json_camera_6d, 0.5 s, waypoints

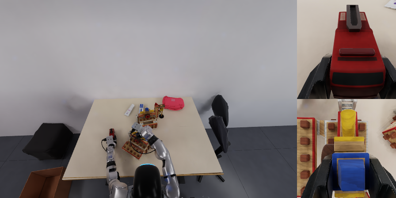R -78 277 899, -44 42 79, 50 -62 61, 31. L -323 332 1035, -21 -48 85, 98 -15 16, 42. Camera 1004, 1 -70 -72
{"right": {"position": [-0.078, 0.277, 0.899], "rotation": [-0.745, -0.664, -0.065, 0.499, -0.619, 0.607], "gripper": 0.031}, "left": {"position": [-0.323, 0.332, 1.035], "rotation": [-0.048, -0.865, -0.500, 0.977, -0.145, 0.156], "gripper": 0.042}}

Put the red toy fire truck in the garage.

{"right": {"position": [-0.080, 0.277, 0.897], "rotation": [-0.743, -0.666, -0.073, 0.492, -0.616, 0.615], "gripper": 0.000}, "left": {"position": [-0.324, 0.320, 1.025], "rotation": [-0.056, -0.859, -0.508, 0.975, -0.155, 0.156], "gripper": 0.000}}
